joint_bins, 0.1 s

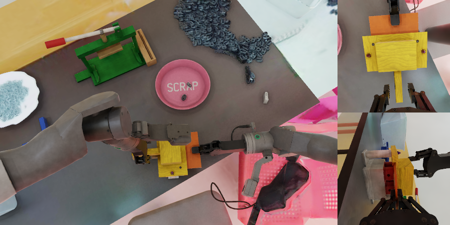R joints 29 64 -81 -85 -63 -28 -58, 307 -127 62, 23 97 1, 0 -1 100, 3. L joints -110 19 117 -102 -63 47 -40, 340 -9 118, -4 -17 -98, -97 25 0, 35. Camera 168 -52 855, 32 -5 -95, -32 -95 -6

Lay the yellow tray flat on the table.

128 128 128 128 128 128 128 0 131 127 129 129 128 127 130 128
